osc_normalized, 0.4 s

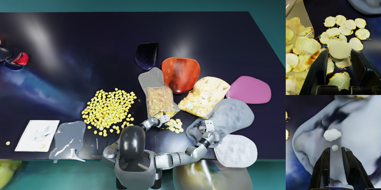R 242 -454 69, 47 4 -88, 4 -100 -2, 18. L 304 -208 32, 17 -77 -62, -97 -24 4, 37. Camera -124 -47 1127, 53 3 -85, 5 -100 -1

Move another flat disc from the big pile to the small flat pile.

[0.001, 0.004, 0.000, 0.000, 0.000, 0.000, 0.54, 0.000, -0.001, 0.002, -0.001, -0.002, -0.002, -0.21]
